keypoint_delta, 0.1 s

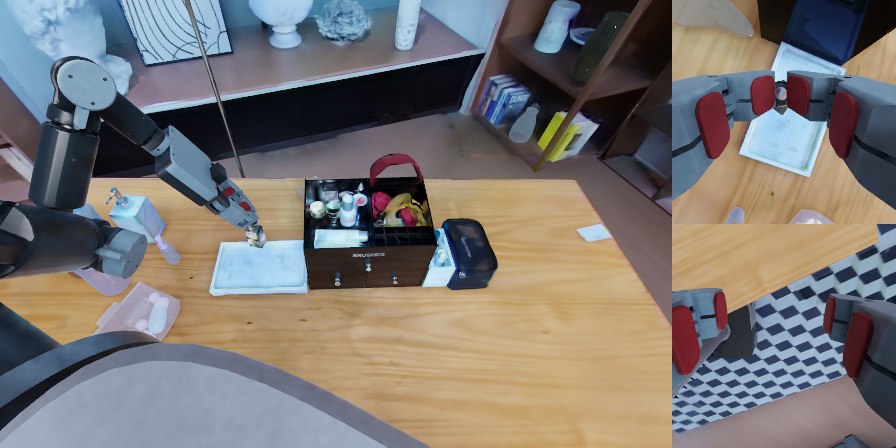R 539 509 24, 0 100 -2, 87 -2 -49, 105. L -213 616 504, 43 90 8, 34 -8 -94, 11. Base. Head 27 52. Camera 790, -1 79 62, 100 1 0

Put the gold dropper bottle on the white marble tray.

R500500500496500502504500498 L464528489492503506498500499 B500500500 E500500
